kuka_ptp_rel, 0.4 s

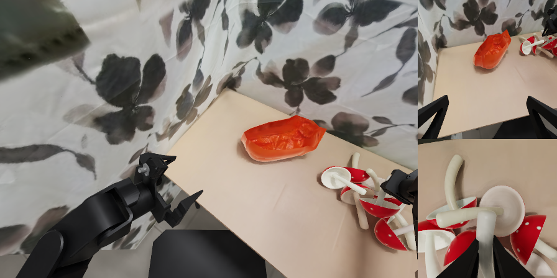R joints 10 27 -26 -81 -32 -10 62, 391 -557 111, 34 -22 -92, -61 -79 -4, 15. L joints -22 -21 -12 128 21 -28 -38, 355 71 288, 58 -70 -42, -77 -64 0, 99. Torso joints 0. Base. Camera 219 24 688, 50 -1 -86, 1 -100 2

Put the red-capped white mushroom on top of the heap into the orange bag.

R: PTP_REL {A1 0.18, A2 1.31, A3 -1.62, A4 -10.32, A5 -0.01, A6 -5.40, A7 10.88}
R: GRIP(0.0)
